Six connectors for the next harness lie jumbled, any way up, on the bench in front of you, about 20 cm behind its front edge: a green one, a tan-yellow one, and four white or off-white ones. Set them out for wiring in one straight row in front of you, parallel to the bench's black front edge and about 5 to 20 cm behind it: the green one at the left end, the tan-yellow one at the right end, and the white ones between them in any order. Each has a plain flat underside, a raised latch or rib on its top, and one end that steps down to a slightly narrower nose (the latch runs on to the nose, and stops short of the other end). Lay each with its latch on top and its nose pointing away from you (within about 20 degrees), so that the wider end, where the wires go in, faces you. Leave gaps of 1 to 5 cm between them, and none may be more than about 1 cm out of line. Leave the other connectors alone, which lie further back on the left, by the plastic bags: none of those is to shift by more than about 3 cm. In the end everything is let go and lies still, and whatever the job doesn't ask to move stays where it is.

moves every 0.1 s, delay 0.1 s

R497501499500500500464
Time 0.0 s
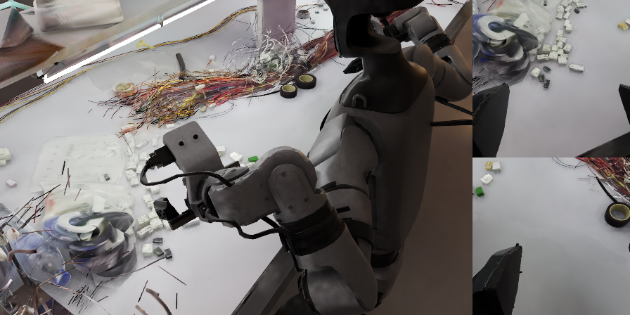C539 R563633497421561495498505600080e612616452 L482614368459561567580489559080e532607323

R495502497500500500465
R481509490500500500477
R468514483500499500495e499505497
R451521474499494495500e493503507
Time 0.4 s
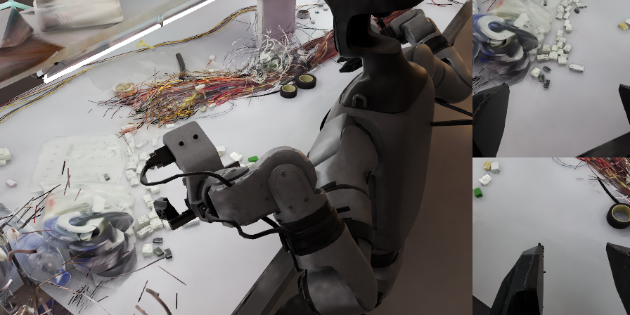C539 R558635495421561497499505600045e611617454 L482614368459561567580489559080e532607323

R441524468499488491500
R436528465500478482500
R437531463501471475500
R440534463505465468500
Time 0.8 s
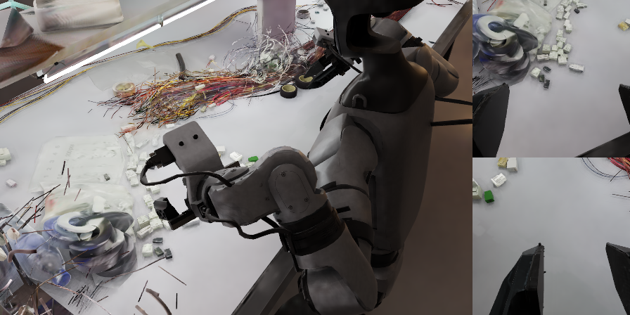C539 R535641484434573482476503597045e599614463 L482614368459561567580489559080e532607323

R444538463507464465500
R450539465512464463500
R454540468516464462500
R456535470523464465500
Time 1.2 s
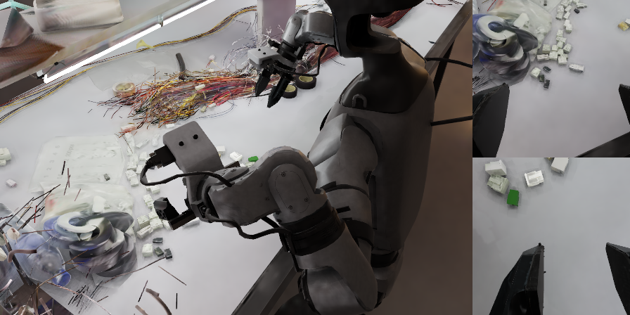C539 R510648469475592470434506575045e568605474 L482614368459561567580489559080e532607323

R453526476528463470500
R457520484532463477500
R460516492535463482500
R473514500536462489500
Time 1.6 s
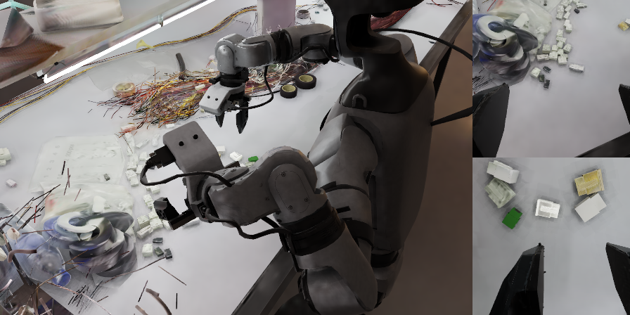C539 R494656459512599499408511538045e539601464 L482614368459561567580489559080e532607323

R482511506537460493500e476492468
R491509510534463498500e489492484
R493509506531465501500
R497507504521476502500
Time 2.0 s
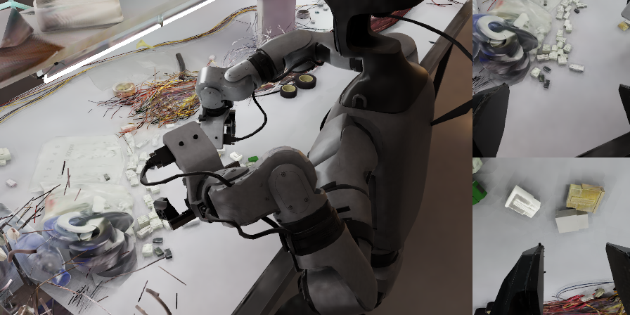C539 R490661460509591541401511498045e531600454 L482614368459561567580489559080e532607323

R494502503515484503500
R493498502508492503500
R493496502505496503500
R493494502503498503500
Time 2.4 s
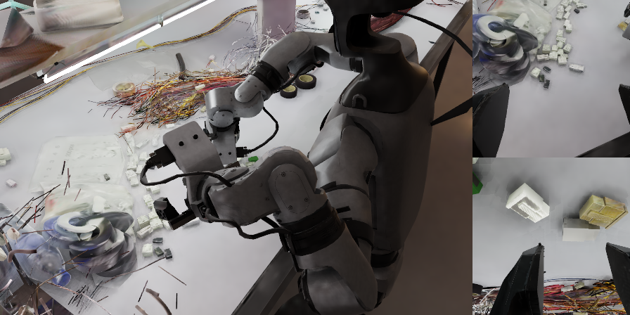C539 R490663460502586551402511485045e530601453 L482614368459561567580489559080e532607323

R493494502503499503500
R494494502503499503500
R494494502503499503500
R494494501
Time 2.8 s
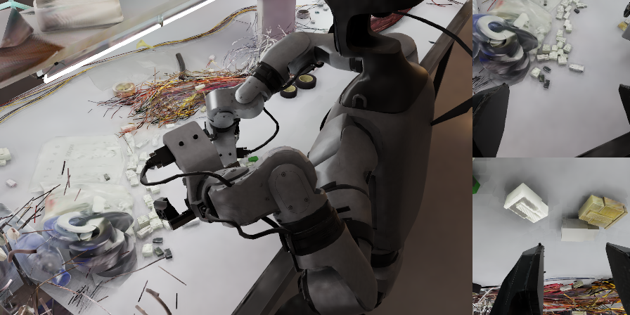C539 R489663460501586552402510485045e530601453 L482614368459561567580489559080e532607323

R496496501e498494497
R498497500
R501500500
R502501499
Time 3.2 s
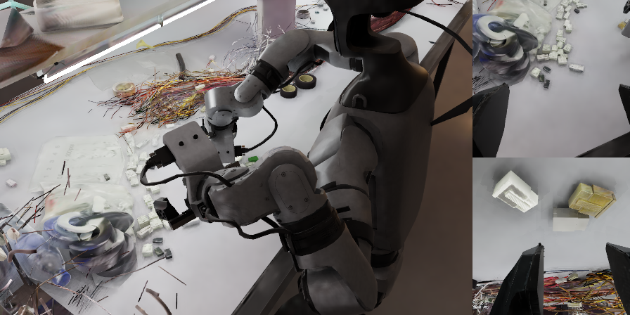C539 R488661461499585553402508485045e530599453 L482614368459561567580489559080e532607323

hold
hold
hold
hold
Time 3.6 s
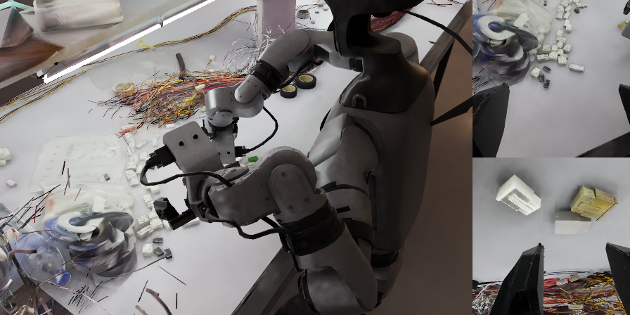C539 R489661460499585553402509485045e530599452 L482614368459561567580489559080e532607323

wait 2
R499501501
R499503501500501500500
R500505501
R501507500499502499500
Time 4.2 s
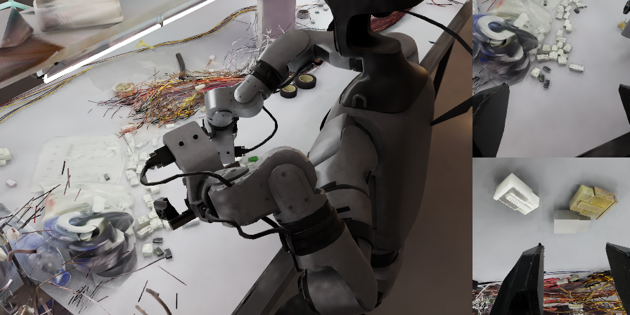C539 R488662461499585553401508485045e530600452 L482614368459561567580489559080e532607323

R502508500
R501507500
R501507500
R500508500
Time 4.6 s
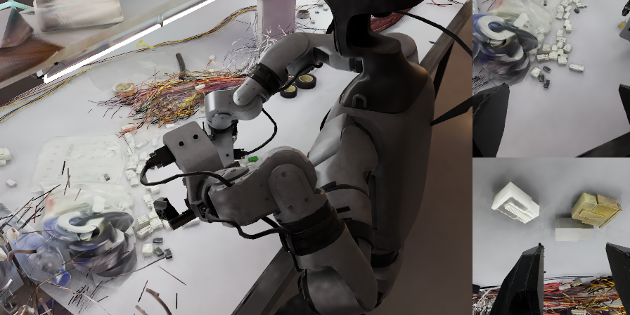C539 R488664461500585552401509487045e530601452 L482614368459561567580489559080e532607323

R501507500
R500505500
R501504500
R501505500
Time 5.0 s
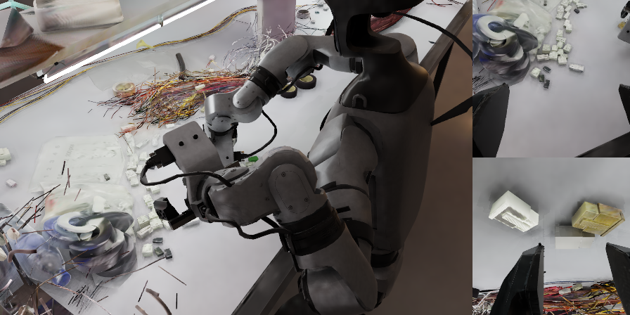C539 R488665461501585552401509487045e530602451 L482614368459561567580489559080e532607323

R501505499
R500503499
hold
hold
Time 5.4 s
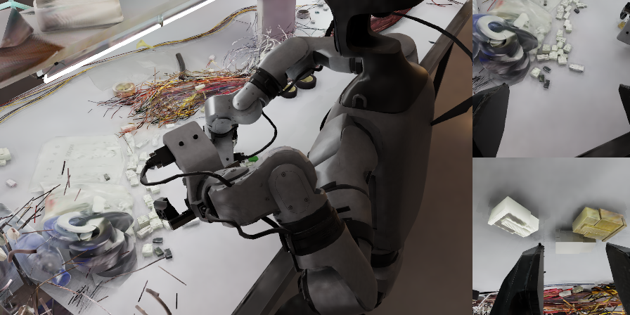C539 R489666461501585552401509487045e530603451 L482614368459561567580489559080e532607323

hold
R500502500501499500474
R500501500501500500474
R500501501501500500485
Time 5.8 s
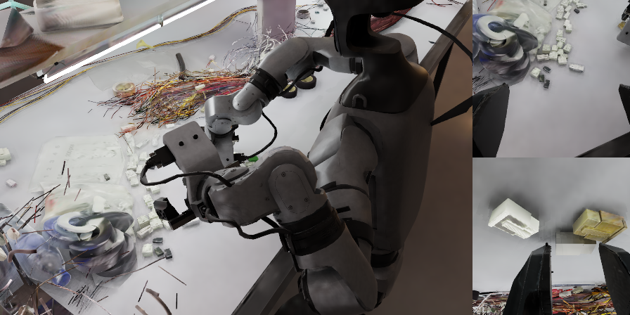C539 R489666461501585552401509486026e530603451 L482614368459561567580489559080e532607323

R500500501500500500494
R500500501500500500494
R500500500500500500494
R501500500500500500504
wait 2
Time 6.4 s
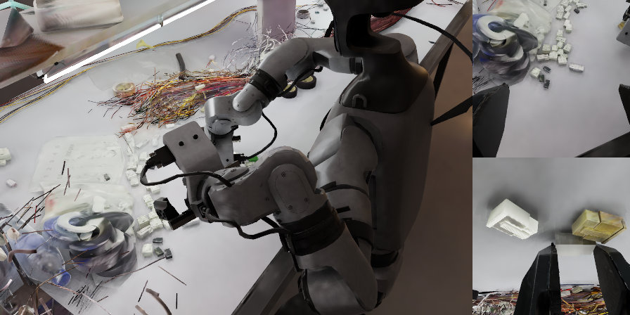C539 R489666461500585553401509486026e530603451 L482614368459561567580489559080e532607323

hold
hold
R500497501
R500494500
R499482500
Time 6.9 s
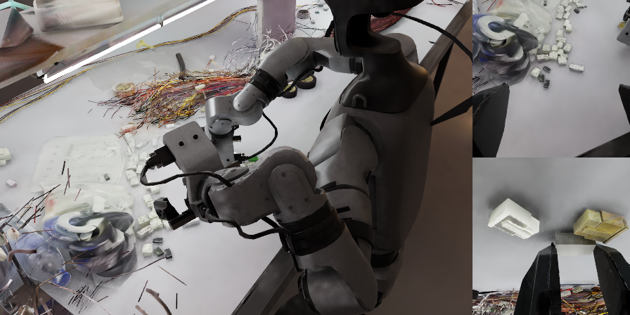C539 R489666461501585553401509486026e530602452 L482614368459561567580489559080e532607323

R499471499
R500470499498501500500
R502475497496502499500
R507485497487508499500
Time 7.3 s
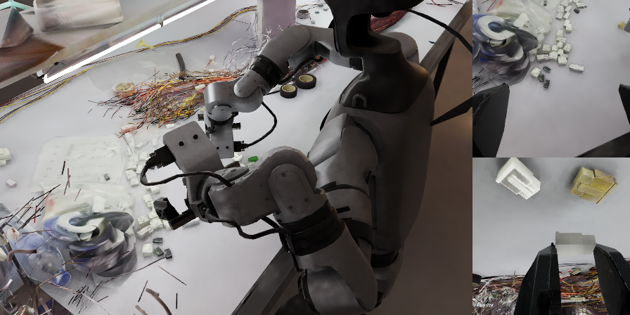C539 R489657462501585553401509487026e531597455 L482614368459561567580489559080e532607323

R511492498479512499500
R516497499468519500500
R519499497462522502500e528497532
R520498496458525507500e538501535
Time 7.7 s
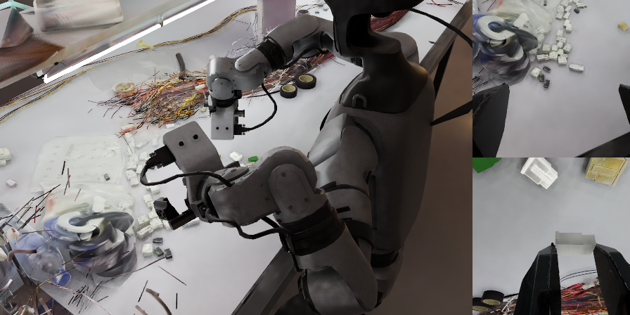C539 R496656465511597524401509507026e538595463 L482614368459561567580489559080e532607323

R520497494456525510500
R519496492456524514500
R515492492458524519500
R513489492460524524500
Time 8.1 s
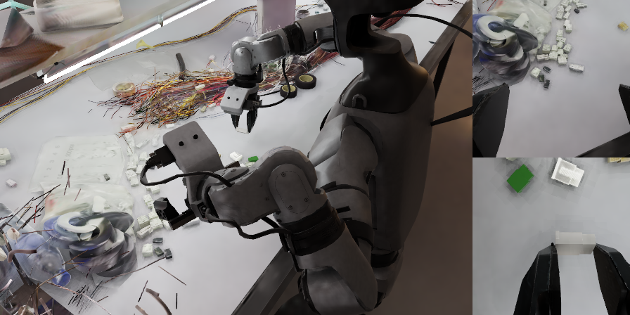C539 R507660466498596473408509538026e556599474 L482614368459561567580489559080e532607323

R512487493462525527500
R508486493466523529500
R504485495471521530500
R498492496480515525500
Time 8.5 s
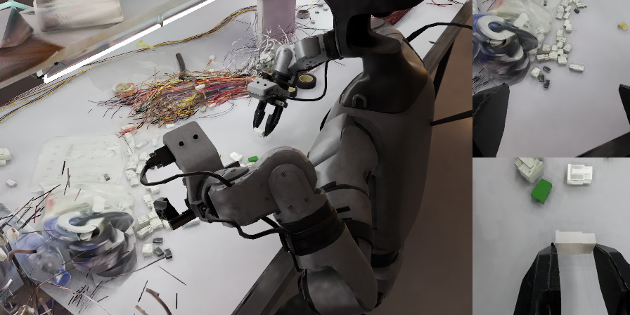C539 R515662463463574444422507562026e575605477 L482614368459561567580489559080e532607323

R495500499487511520500e518522493
R492509500493506512500e505524493
R493514501497502507500
R494511503500500504500
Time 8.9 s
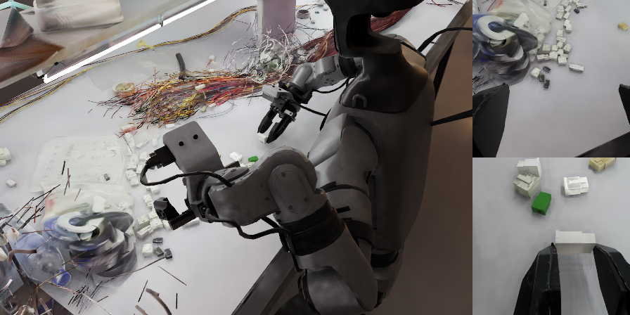C539 R513666463447561441427504569026e581611475 L482614368459561567580489559080e532607323

R498510502
R499505501
R499502499
hold
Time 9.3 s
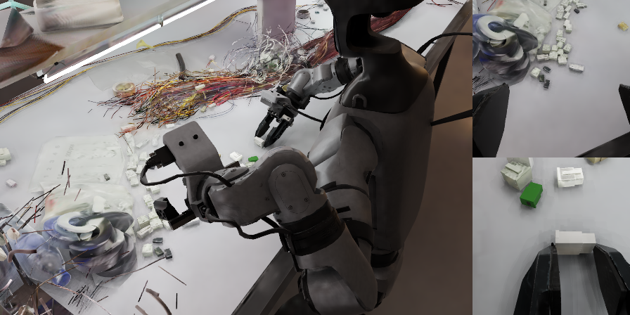C539 R513669463446560441427502568026e580614474 L482614368459561567580489559080e532607323

hold
hold
hold
R500501499499501500531
R500501499499501500531
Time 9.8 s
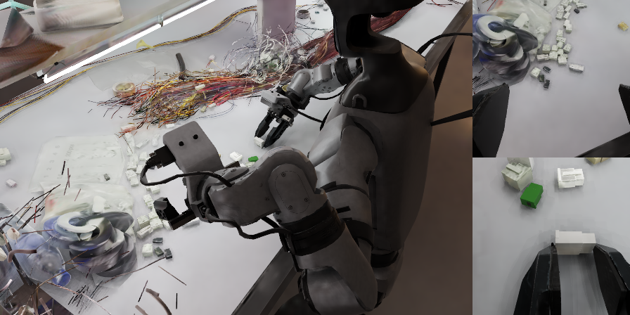C539 R513669463447560441427503568035e580614474 L482614368459561567580489559080e532607323

R499499500500500501521
R499499500500500500505
hold
hold
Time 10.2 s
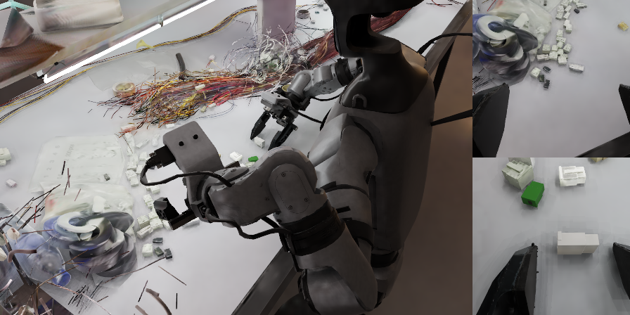C539 R513669463446560441427503569056e580614474 L482614368459561567580489559080e532607323

hold
R500498500
R500496500
R500492500504500496500
R499488501508501492500
R499489500516501483500
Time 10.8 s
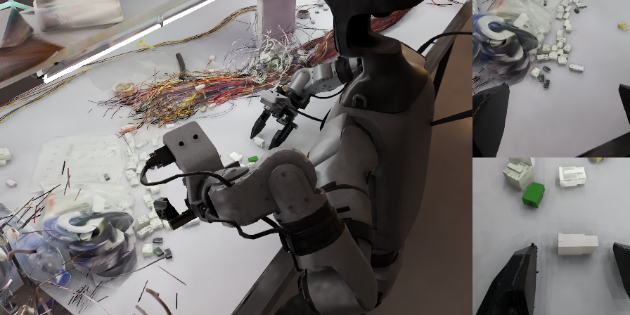C539 R512666464450568446428502569056e578610475 L482614368459561567580489559080e532607323

R501494498521500476500
R505500498526500469500
R508505500529501465500
R510507502531503463500
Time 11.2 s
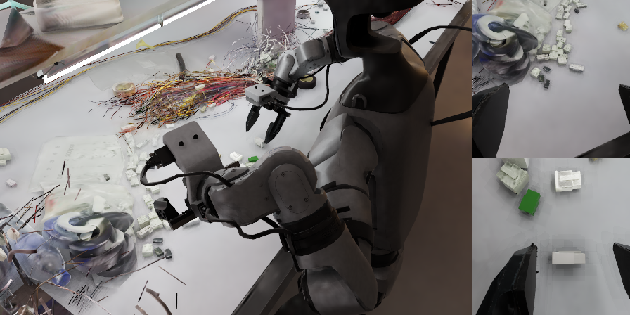C539 R512663463477592469427505568056e566602476 L482614368459561567580489559080e532607323

R511507504531503463500
R511506508532504463500
R510504511533504464500
R508506513531504469500
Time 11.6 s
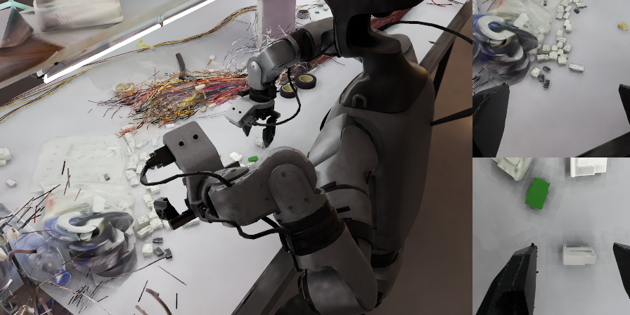C539 R514664461514599499428510569056e546600469 L482614368459561567580489559080e532607323

R506507514528504473500
R504508515520504483500
R501507515514503491500
R500504513507502497500
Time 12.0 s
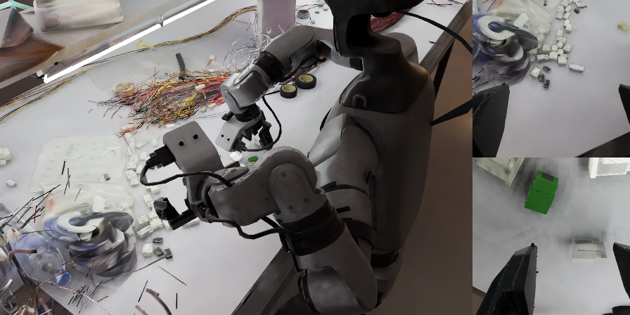C539 R517666464539590522433511573056e532599456 L482614368459561567580489559080e532607323

R498502507504500499500
R497500506
R497499505
R497499505
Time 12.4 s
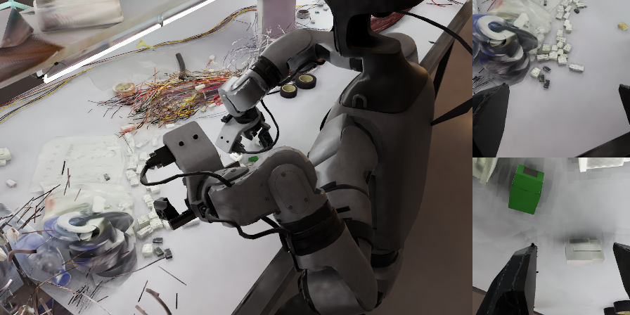C539 R517666464540589523433511574056e531600455 L482614368459561567580489559080e532607323

R497499505
R497499504
R498499502
R498499501
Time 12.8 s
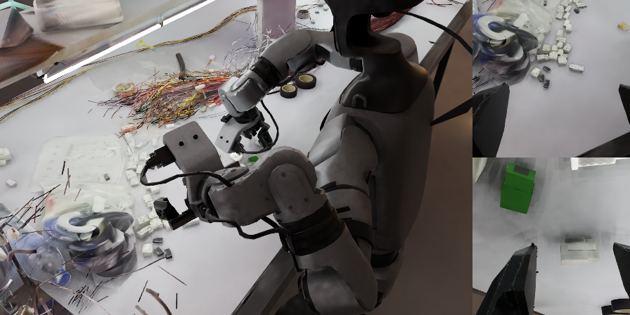C539 R516666465539589524433509574056e531600455 L482614368459561567580489559080e532607323

hold
hold
hold
hold
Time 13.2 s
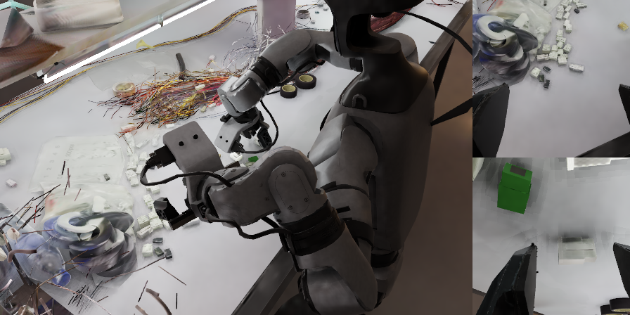C539 R516666466539589525433509573056e531600455 L482614368459561567580489559080e532607323

hold
R500499501
R501499502
R501499503
R501499504
R501500504500501500463
R501500503500501500463
R500500502500501500475
